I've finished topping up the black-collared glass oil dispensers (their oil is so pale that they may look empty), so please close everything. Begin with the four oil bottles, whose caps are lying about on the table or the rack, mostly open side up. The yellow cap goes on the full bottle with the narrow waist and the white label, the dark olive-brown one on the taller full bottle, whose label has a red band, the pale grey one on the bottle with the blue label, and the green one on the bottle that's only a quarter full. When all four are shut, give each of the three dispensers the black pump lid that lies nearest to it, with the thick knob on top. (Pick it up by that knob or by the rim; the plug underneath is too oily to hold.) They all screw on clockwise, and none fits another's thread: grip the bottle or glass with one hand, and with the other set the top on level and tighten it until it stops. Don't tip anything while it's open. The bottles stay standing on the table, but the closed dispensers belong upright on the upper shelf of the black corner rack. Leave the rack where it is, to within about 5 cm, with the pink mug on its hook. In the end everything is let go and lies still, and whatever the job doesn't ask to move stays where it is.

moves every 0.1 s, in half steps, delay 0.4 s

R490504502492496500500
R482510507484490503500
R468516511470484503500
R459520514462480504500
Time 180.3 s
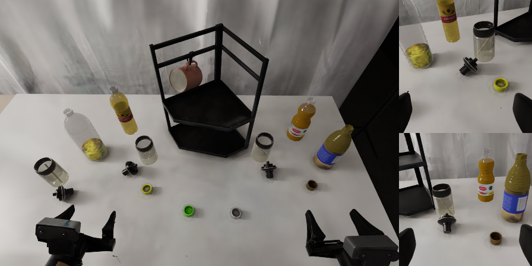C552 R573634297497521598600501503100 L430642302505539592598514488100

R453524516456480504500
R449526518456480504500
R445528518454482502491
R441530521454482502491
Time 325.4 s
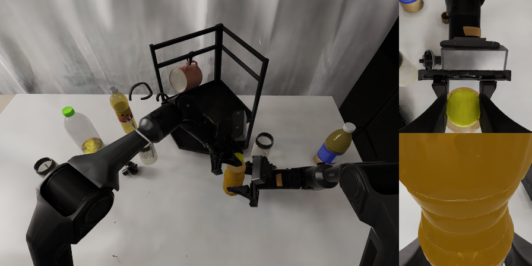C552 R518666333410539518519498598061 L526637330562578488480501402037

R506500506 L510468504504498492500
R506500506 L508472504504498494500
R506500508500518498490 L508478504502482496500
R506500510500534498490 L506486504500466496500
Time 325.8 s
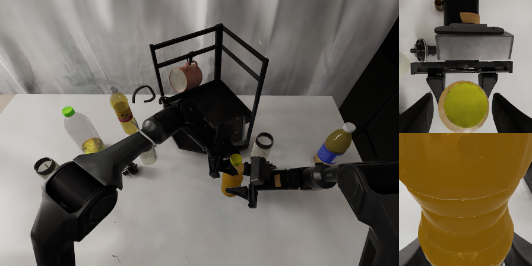C552 R517666332409538517518499598061 L524641330559580486479498402059

R507502512500546498490 L506494506500454498500
R507502518502552494490 L504500506500448500500
R509502518504554494490 L500504508500448500500
R511504518502554492490 L498506510500448500500
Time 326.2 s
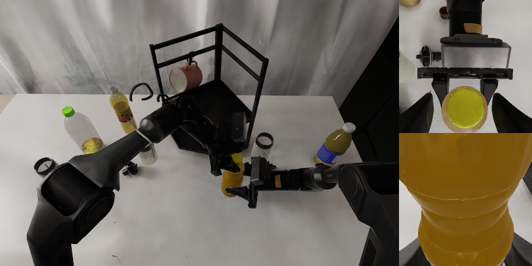C552 R517666332410537520522501598061 L526636330562578489484499401059

R513502517502554492490 L496508510500448500500
R513502515502554492490 L496508510500448502500
R513502513502552492490 L496508510500448502500
R513502511500552494490 L496506510502448500500
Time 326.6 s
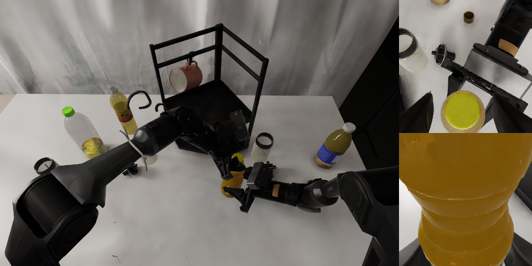C552 R518666333418537544548502588061 L527635330563577506511499401059

R512502509498552494490 L496506510502448500500
R512502507498552496490 L496504510502448500500
R510502504498536496490 L496502508502466500495
R508502502498518496490 L496502508504482500495
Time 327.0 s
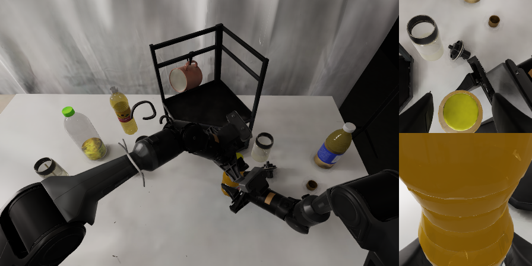C552 R519666335435538566571501570061 L526635331558578523539499408059

R504502500498504496490 L498502506506496500494
L500504504504500500494
R498502496 L502502502504500500494
R498502496 L500502502504502500494
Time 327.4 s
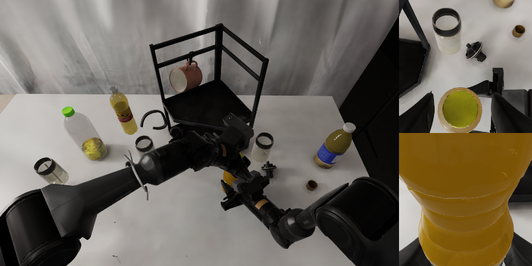C552 R521666336454538580587500550061 L525636333550578537561498421056

R498502496 L500502500504502500494
R498500496 L500502500502502502494
L500500502502500502494
L500500500502500500494
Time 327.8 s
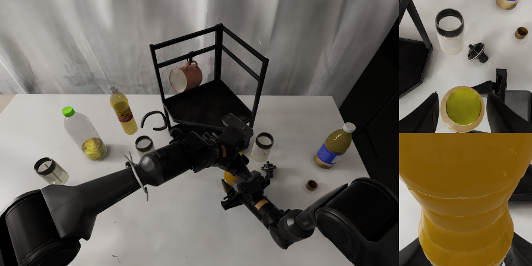C552 R522666336455539581587499549061 L525636333550578538562499422047

L500500500500500500494
L502500500500500500494
L500500500498500500494
L500500500498500500494
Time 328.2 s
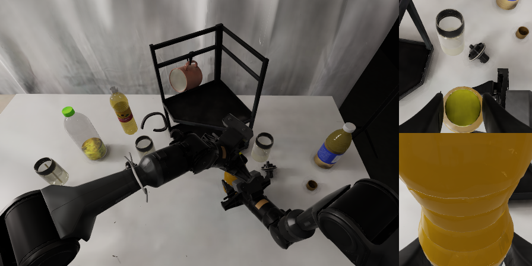C552 R522666336455540580587499549061 L525636333550577539562500421038

L500500500500500500494
L500500500498500500495
L500500500498500500507
R496500500500486500490 L502500500500514500500
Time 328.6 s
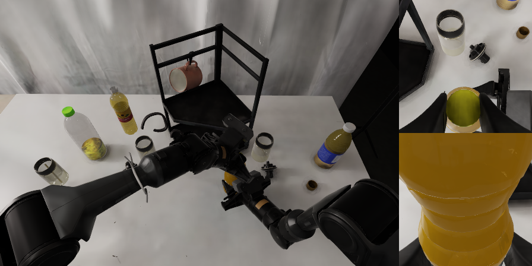C552 R522666336455540580587499549061 L525636333550577539562501421032

R496500498500470500490 L502502498500530500500
R494500496500458500490 L502502496502542502500
R492500494500454500490 L502502496504550504500
R488500495500452502490 L504504498504550504500
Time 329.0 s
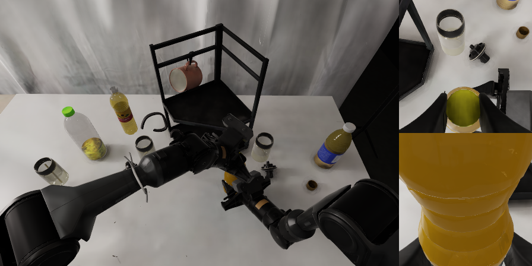C552 R522666336455540580587499550061 L525636333550577539561500421032

R488502497500452502490 L504506496504550504500
R490504494500452500490 L502508494504552504500
R490502492500452500490 L502508492504554504500
R490502490500452500490 L502508490502554504500
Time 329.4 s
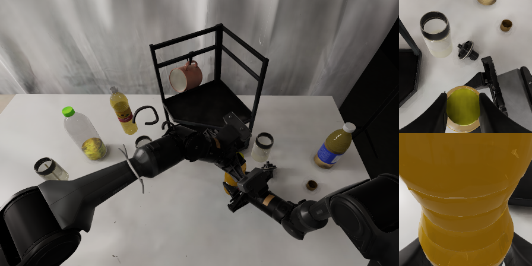C552 R521666335439540569574498567061 L526635332557577527545498411032

R492504490500450500490 L500508490502552504500
R494504492500466500490 L500510490502538504500
R494504490500480502490 L499508488502524504500
R494502494500492504490 L500508492502512502500
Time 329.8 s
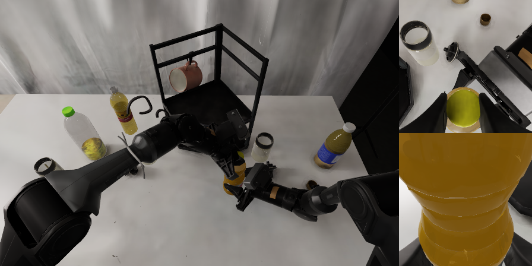C552 R520666335424540551555499583061 L526635332563577513521499402032

R494498500 L500506496502508502500
R494498502 L500504498
R496498502 L500504498
L500504498
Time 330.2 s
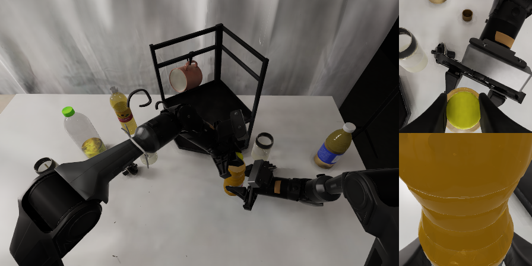C552 R519666334417541537540498592061 L526636331563578502504499400032

L500504498
L500504498
hold
hold
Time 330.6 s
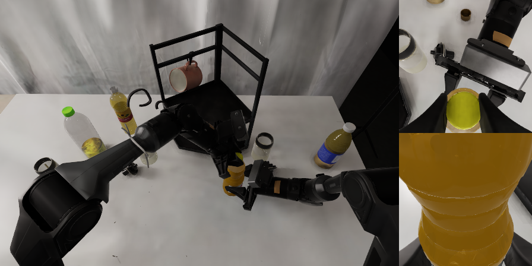C552 R519666333416540536539499592061 L526636331563578501502500400032

hold
hold
R500500500500488500490 L500502498498512500500
R498500498500476500490 L500504498498524500500
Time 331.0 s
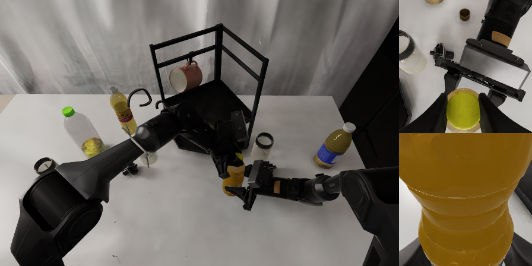C552 R518666333415539536539499592061 L526636331563578501501501400031

R498500494500468500490 L500502496500532500500
R497500488498464500490 L500502492500536502500
R497500488498474500490 L497502488502530502500
R497500488498484500490 L497504488502520502500
R498500490498492500490 L498502490502510502500
R498500492 L498502494
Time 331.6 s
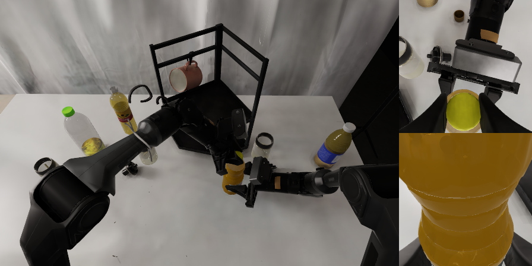C552 R518666334412539526528499596061 L527636332563577494491500400032

R500500494 L498502496
R500498496
R500498496
R498498496
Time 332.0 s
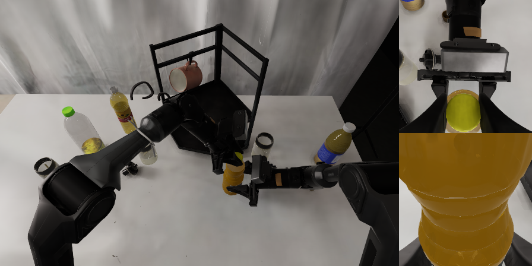C552 R518666333410539518519498598061 L526636330562578489481500402032

R498498496
hold
R500492498
R500488498
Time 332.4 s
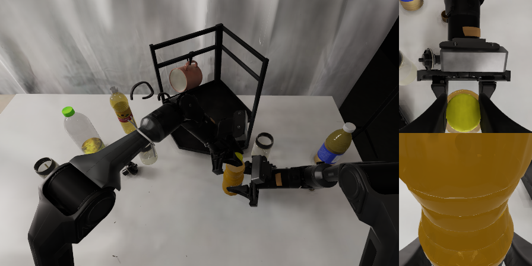C552 R518666333410539518518498598061 L526636330562578488481500402032

R500488498 L500502500500500500522
R498488498 L500502500500500500522
R498490500 L500500500498498500512
R498490504
R500490504
R500490504
R500490504 L498486504502498496500
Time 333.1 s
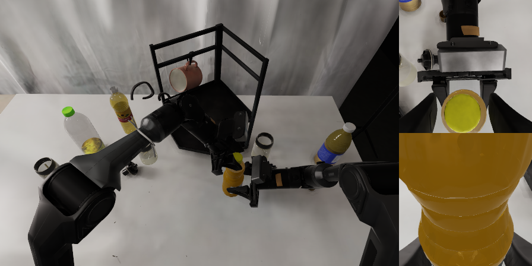C552 R518666332410540516518501598061 L526636330561578488479501402052

R500494502 L496470504506498492500
R500496502 L488446505509498486500
L484424505513496479500
L474422501513486481500
L466432496509474484500
